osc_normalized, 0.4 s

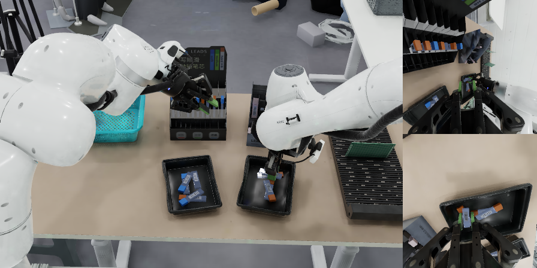R 471 -124 24, 0 -1 -100, -93 36 0, 19. L 576 57 172, 9 -74 -67, 1 -67 74, 24. Camera -405 53 968, 74 2 -68, 3 -100 0

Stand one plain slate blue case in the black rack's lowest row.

[-0.001, 0.001, 0.050, 0.003, -0.003, 0.003, 0.99, 0.000, 0.000, 0.000, 0.000, 0.000, 0.000, 0.41]
